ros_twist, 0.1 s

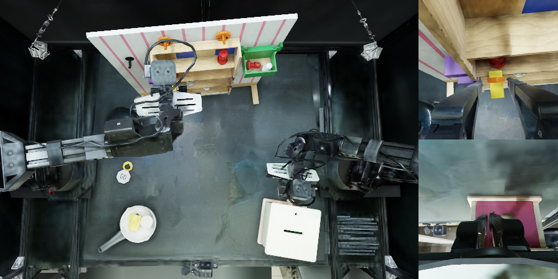R -70 -243 67, -75 13 -65, -16 -99 -1, 0. L 220 87 227, 71 4 -70, 6 -100 0, 28. Camera 15 -2 855, 11 -1 -99, 0 -100 1

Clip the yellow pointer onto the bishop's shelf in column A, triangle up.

right_twist: {linear: {x: 0.000, y: 0.000, z: 0.000}, angular: {x: 0.00, y: 0.00, z: 0.00}}
right_gripper: {position: 0.000}
left_twist: {linear: {x: -0.056, y: -0.001, z: 0.024}, angular: {x: 0.00, y: 0.00, z: 0.00}}
left_gripper: {position: 0.028}
